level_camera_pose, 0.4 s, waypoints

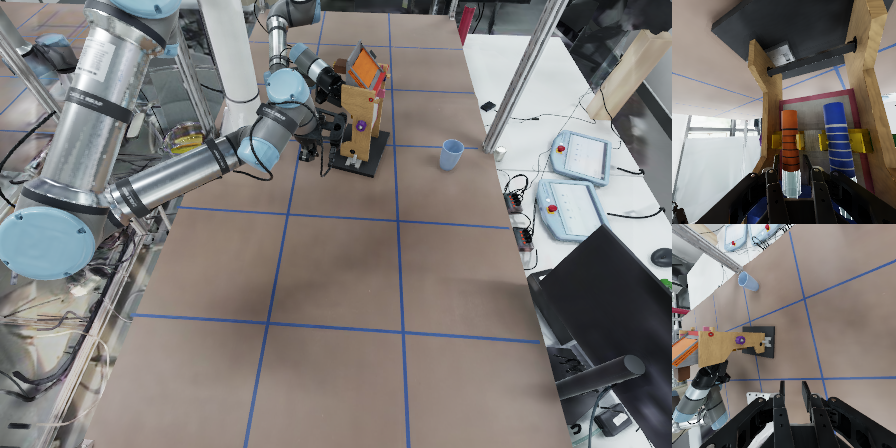R -54 664 727, 13 89 44, -25 45 -86, 29. L 78 774 1071, 71 26 -65, 68 0 73, 38. Camera 1008, 0 82 58, 100 0 0
R487666432513589544475545414029 L519693518571526435568500573038

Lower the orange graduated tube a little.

R487666432513589544475546414029 L520693518571526434568500573000
